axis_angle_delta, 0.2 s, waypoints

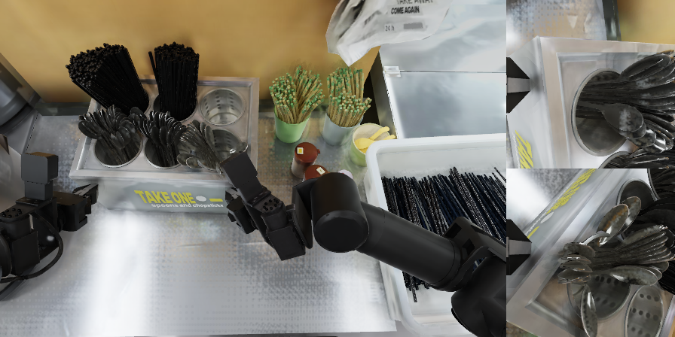R 417 101 181, 55 43 -72, 60 -80 -1, 0. L 430 406 181, 68 -13 -72, -19 -98 0, 0. Camera 155 62 864, 43 -1 -90, -1 -100 0

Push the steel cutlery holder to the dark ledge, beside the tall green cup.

right position: 2.9 -0.9 0.5; rotation: 0.09 -0.53 -0.84 2.9
left position: 1.5 -0.4 0.5; rotation: -0.02 -0.93 -0.37 1.3
